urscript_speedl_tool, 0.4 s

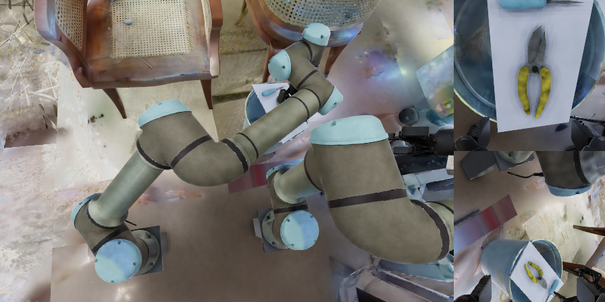R 547 676 225, -60 77 20, -73 -64 26, 87. L 321 857 440, 9 97 -23, 92 1 40, 85. Camera 1332, 6 96 27, 100 -7 0

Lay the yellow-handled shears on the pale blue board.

speedl(in_tool([0.000, 0.000, 0.000, 0.00, 0.00, 0.00]), a=5) # right
rq_move(0) # right
speedl(in_tool([-0.069, -0.134, -0.159, 0.00, 0.00, 0.00]), a=5) # left
rq_move(11) # left
